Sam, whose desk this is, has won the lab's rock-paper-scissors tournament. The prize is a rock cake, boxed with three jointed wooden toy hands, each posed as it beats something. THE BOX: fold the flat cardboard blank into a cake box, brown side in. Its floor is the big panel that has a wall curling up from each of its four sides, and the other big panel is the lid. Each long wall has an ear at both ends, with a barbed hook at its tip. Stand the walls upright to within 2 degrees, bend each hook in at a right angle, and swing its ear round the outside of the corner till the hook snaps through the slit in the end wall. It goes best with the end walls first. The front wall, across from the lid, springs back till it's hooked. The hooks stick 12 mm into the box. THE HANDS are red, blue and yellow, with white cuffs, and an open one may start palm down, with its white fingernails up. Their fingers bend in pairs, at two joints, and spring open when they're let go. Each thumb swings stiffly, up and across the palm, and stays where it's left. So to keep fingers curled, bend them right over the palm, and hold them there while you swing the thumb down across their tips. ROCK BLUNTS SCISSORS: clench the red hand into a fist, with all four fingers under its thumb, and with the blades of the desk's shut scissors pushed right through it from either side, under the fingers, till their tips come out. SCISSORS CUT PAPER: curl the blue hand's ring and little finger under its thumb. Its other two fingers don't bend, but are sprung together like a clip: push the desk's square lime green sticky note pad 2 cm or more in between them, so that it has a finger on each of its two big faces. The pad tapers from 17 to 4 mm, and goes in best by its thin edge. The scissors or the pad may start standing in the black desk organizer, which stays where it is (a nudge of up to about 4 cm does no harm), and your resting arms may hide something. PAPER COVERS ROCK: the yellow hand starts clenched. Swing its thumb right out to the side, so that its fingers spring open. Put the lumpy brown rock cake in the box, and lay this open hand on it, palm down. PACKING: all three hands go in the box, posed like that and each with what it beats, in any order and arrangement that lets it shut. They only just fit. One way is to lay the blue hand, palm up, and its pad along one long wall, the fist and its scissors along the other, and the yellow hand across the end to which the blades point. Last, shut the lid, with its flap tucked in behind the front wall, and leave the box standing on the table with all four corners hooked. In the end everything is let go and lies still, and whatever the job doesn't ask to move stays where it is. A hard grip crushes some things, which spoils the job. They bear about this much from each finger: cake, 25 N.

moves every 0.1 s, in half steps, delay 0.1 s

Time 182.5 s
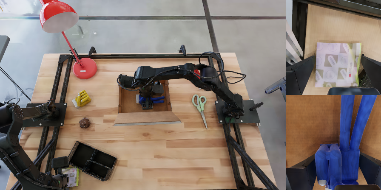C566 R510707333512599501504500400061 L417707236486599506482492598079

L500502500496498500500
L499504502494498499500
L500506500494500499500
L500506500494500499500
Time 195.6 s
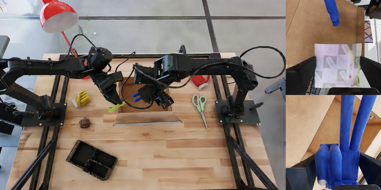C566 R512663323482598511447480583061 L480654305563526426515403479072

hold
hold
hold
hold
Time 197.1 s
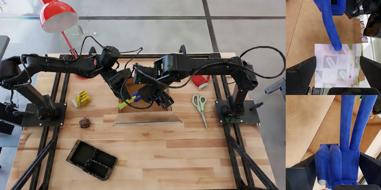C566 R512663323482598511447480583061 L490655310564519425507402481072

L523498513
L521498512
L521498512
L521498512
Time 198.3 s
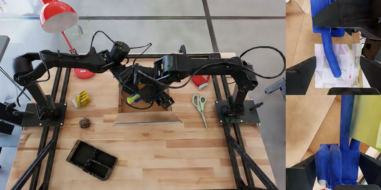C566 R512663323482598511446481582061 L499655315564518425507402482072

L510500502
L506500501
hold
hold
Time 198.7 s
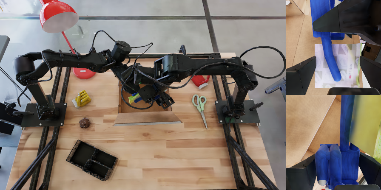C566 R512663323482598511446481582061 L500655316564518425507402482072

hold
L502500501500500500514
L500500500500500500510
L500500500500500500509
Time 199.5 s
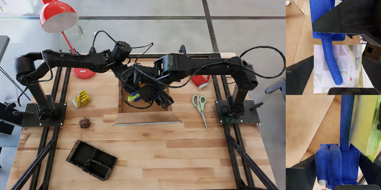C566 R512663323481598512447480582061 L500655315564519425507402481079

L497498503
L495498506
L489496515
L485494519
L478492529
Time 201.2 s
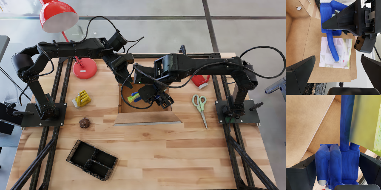C566 R512663323481598511447480582061 L490652327563519425507402481079

L499498502
hold
hold
hold
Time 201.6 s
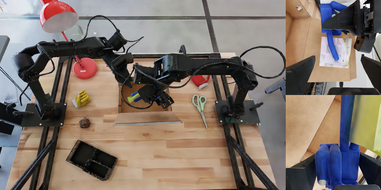C566 R512663323482598511447480582061 L490652327563519425507402481079

hold
L494504493506500501500
L475518478515500505500
L448536459529498509500
L421558446543500513500
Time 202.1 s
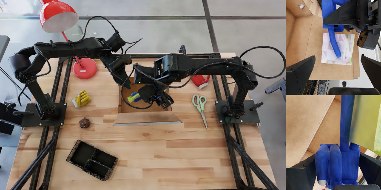C566 R512663323482598511447480582061 L487654324563525426508404474079

L398576440552506517500
L378586440555514519500
L368590446554518520500
L374584458549522518500
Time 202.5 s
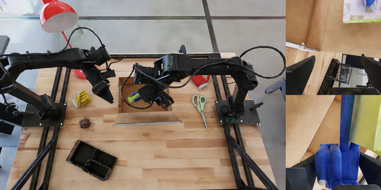C566 R512663323482598511447480582061 L465669312553556437516420442079

L394570471539520516500
L432544484524514509500
L472518494510506502500
L495502498
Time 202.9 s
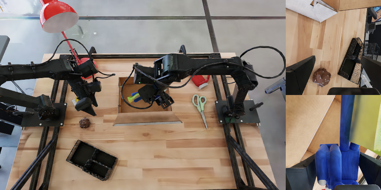C566 R512663323482598511447480582061 L447680307541574446514437424079

hold
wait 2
R494506508499508502490
R477524531501528503490
R460548563502554505490
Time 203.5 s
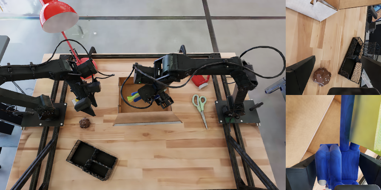C566 R512663323481598511448480583061 L447680307541574446514437424079

R452564586503572508490
R456566592504576511490
R467560582505566509490
R481540555504542506490
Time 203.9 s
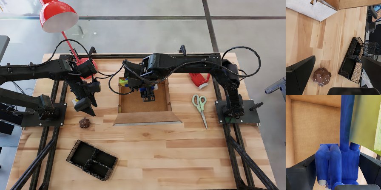C566 R504675338484596522489477597061 L447680307541574446514437424079

R492516523503518503490
R496502505
hold
hold
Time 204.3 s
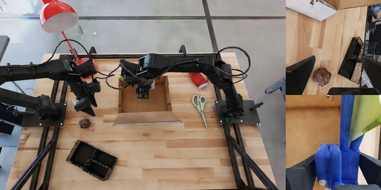C566 R501680345486595526508474596061 L447680307541574446514437424079

hold
hold
hold
hold
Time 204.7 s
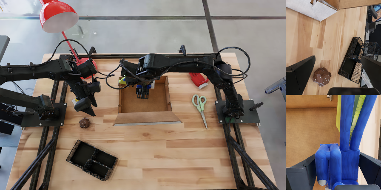C566 R501680345486595527508474596061 L447680307541574446514437424079

L500498529509498489494
L502494558517496477494
L503492572522494471489
L504494568522496471492
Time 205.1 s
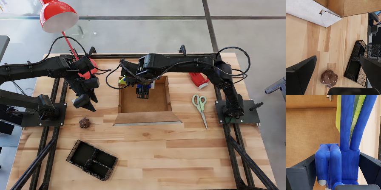C566 R501680345486595527508474596061 L447680314549573453509442419074

L507496562522496471488
L507496561520496470492
L509496557520494470488
L513496554522494471492
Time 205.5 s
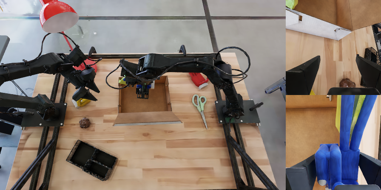C566 R501680345486595527508474596061 L448679326565567465501453412060

L515496549523496469488
L516496547523496469492
L518496543522496471493
L521498540522494471500
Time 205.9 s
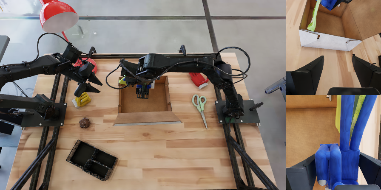C566 R501680345486595527508474596061 L451679335578558475496465406048

L523498537520494470500
L524498535520494470500
L526500530520496470500
L526500525522496471500
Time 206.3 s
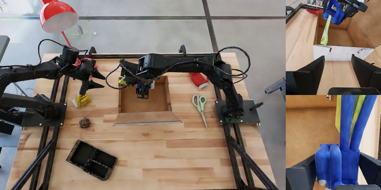C566 R501680345486595527508474596061 L456679343590541487494483402046

L529500524522494471500
L528500520520494472500
L518500513512496483500
L516502509507498490500
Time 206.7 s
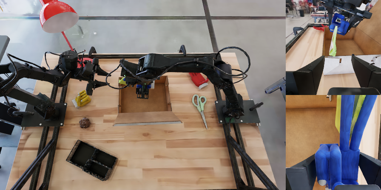C566 R501680345486595527508474596061 L462678347597523495495498400046

L517506506504498495500
L519500506505498494500
L515500505505498494500
L513502506
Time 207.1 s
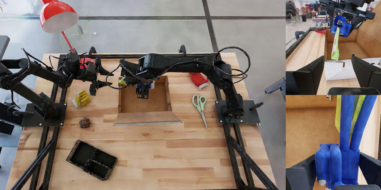C566 R501680345486595527508474596061 L465679348598520497496502400046

L511502505502500496500
L509502504502500496500
L509500504
L512500503503498497500
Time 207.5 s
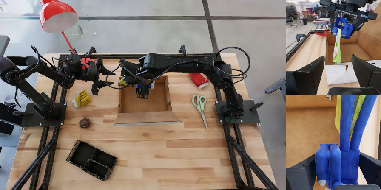C566 R501680345486595527508474596061 L467680349599517497496504400046

L507502503
L504500502
hold
hold
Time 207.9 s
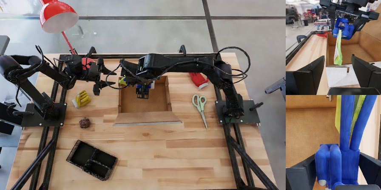C566 R501680345486595527508474596061 L469680349599516498497505400046

hold
hold
hold
hold
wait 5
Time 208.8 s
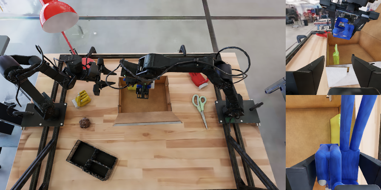C566 R501680345486595527508474596061 L469680349599516498497505400046

hold
hold
hold
hold
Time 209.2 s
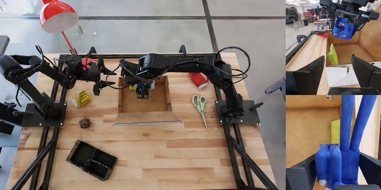C566 R501680345486595527508474596061 L469680349599516498497505400046

R512502503494500499490
R523506504489500499490
R530508507485500500490
R528506506484500501490
R516504503490500502490
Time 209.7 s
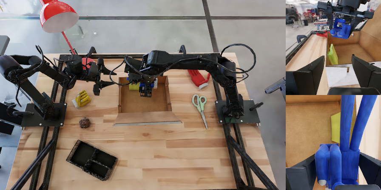C566 R505681346487597520509481598061 L469680349599516498497505400046

R514502502493500501490
R518504504491498500490
R522506506487500499490
R520504505488500501490
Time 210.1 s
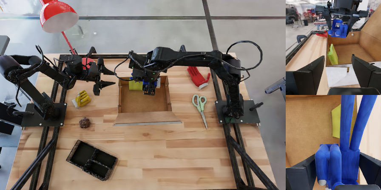C566 R509682347486598513509488599061 L469680349599516498497505400046

R518504504490500502490
R516504503491500500490
R513502501492500498490
R513502501494500499490
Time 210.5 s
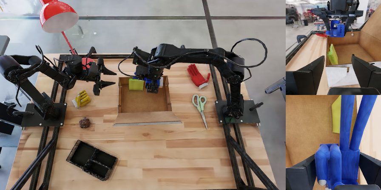C566 R512683348486599507509494599061 L469680349599516498497505400046

R511502501
R506506501
R502508501
R498510499
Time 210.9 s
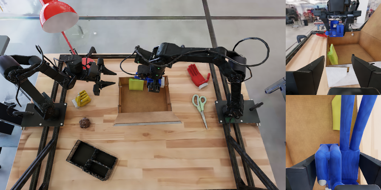C566 R514684348486599505509496600061 L469680349599516498497505400046

R501510498
R501510498
R501508498
R500508500
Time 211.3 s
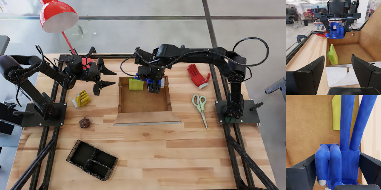C566 R514686348486599505509496600061 L469680349599516498497505400046

R501510498
R501510498
R500510500
R501510498
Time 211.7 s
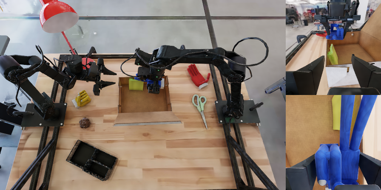C566 R514687348486599505509496600061 L469680349599516498497505400046

R498510499
R501506498
hold
hold
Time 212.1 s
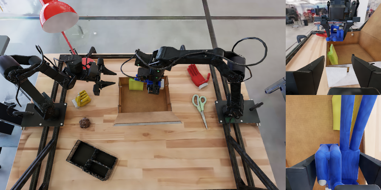C566 R514689348486599505509496600061 L469680349599516498497505400046

hold
hold
R497510503506500511490
R494520504511500520490
R496520505511502518490
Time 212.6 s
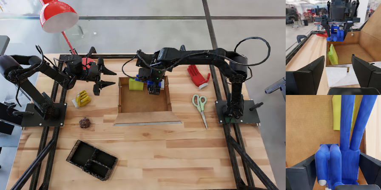C566 R514690348482598507509495599061 L469680349599516498497505400046

R498516504509502513490
R497514503510500511490
R497512501507500508490
R500510500506502501490
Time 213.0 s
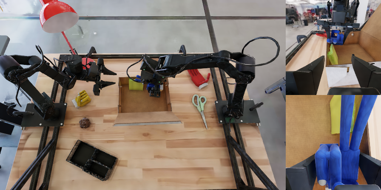C566 R513694349472595513510489599061 L469680349599516498497505400046

R500510500506502496490
R500510496
R500510491501500498490
R500508491
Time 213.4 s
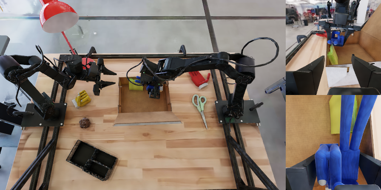C566 R513695349473595517510485598061 L469680349599516498497505400046

R501508494499500497490
R501510494498500495490
R501512494
R502510495
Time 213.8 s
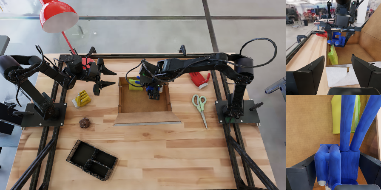C566 R513696347475595517510485598061 L469680349599516498497505400046

R502510495500500496490
R500512496
R499510497500500496490
R501510498
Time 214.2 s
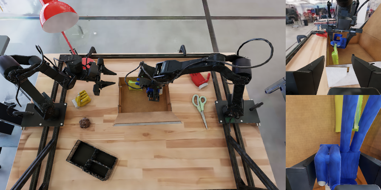C566 R513698346477596516509486599060 L469680349599516498497505400046

R501506498
R501508498502502496490
R501510498
R499510497502500495490
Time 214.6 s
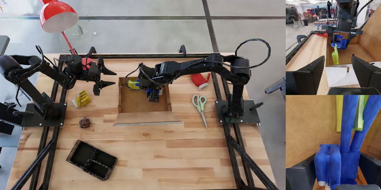C566 R513699346478596517510485598060 L469680349599516498497505400046

R501510498
R500506500
R502504501
hold
